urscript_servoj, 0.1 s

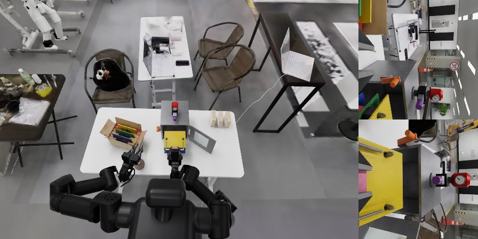R joints -15 -21 46 -130 -48 39 -68, 439 -11 212, 93 7 -37, 8 -100 0, 30. L joints -48 79 -94 -127 52 -27 45, 438 221 227, 96 -24 -11, -24 -97 0, 29. Camera -106 -48 1380, 56 2 -83, 6 -100 2
servoj([-0.2536, -0.3607, 0.8037, -2.2677, -0.8438, 0.6888, -1.1797]) # right
rq_move(184) # right
servoj([-0.8322, 1.3777, -1.6440, -2.2126, 0.9090, -0.4684, 0.7788]) # left
rq_move(186) # left

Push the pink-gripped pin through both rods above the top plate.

servoj([-0.2573, -0.3623, 0.8084, -2.2563, -0.8422, 0.6773, -1.1755]) # right
rq_move(211) # right
servoj([-0.8333, 1.3781, -1.6423, -2.2126, 0.9109, -0.4697, 0.7768]) # left
rq_move(185) # left
